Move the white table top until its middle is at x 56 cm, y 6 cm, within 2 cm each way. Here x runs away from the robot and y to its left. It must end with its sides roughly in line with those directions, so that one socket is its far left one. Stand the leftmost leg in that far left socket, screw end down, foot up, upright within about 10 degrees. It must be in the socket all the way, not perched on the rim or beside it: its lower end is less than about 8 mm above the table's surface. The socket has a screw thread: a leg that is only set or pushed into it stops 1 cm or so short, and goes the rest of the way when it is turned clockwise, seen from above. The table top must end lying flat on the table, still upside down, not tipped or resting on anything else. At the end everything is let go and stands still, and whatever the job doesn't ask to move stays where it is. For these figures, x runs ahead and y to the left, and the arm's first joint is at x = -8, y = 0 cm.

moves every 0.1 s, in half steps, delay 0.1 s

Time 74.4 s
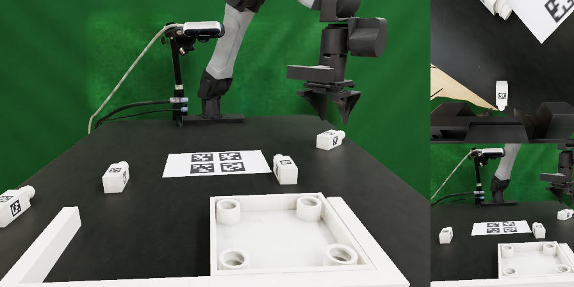C518 R569548436495600500431496572050

R501490496499506496500
R501490496
R501492498
hold
hold
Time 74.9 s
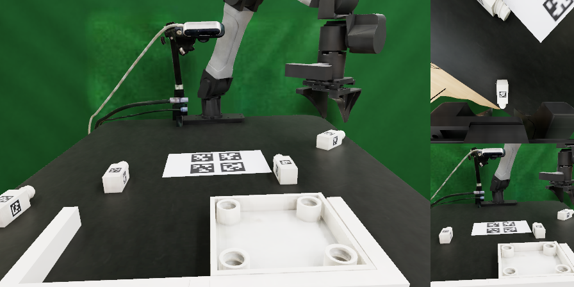C518 R570546435497600500433498574050

hold
hold
R494514494
R485526489
R481536488
R480540490503496503500
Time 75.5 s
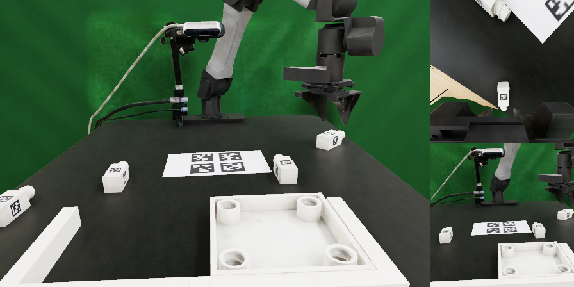C518 R569548434498600499434499575050

R485538493503492503500
R489538496503492503500
R491534503505492506500
R492536506505494506500
R494538506505494506500
